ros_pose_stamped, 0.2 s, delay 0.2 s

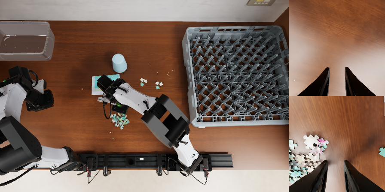R 260 44 13, 3 -1 -100, 96 -27 3, 25. L 245 378 71, -1 1 -100, 35 -94 -1, 24. Camera 32 -45 885, 30 -1 -95, 0 -100 1
right_pose: {position: {x: 0.2604, y: 0.0439, z: 0.0133}, orientation: {x: 0.797, y: 0.604, z: 0.006, w: 0.013}}
right_gripper: {position: 0.0255}
left_pose: {position: {x: 0.2448, y: 0.3782, z: 0.0714}, orientation: {x: -0.984, y: -0.176, z: 0.002, w: 0.007}}
left_gripper: {position: 0.0238}

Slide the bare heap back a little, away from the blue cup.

right_pose: {position: {x: 0.2398, y: 0.0491, z: 0.0144}, orientation: {x: 0.797, y: 0.604, z: 0.000, w: 0.004}}
right_gripper: {position: 0.0253}
left_pose: {position: {x: 0.2450, y: 0.3782, z: 0.0714}, orientation: {x: -0.984, y: -0.176, z: 0.001, w: 0.007}}
left_gripper: {position: 0.0234}
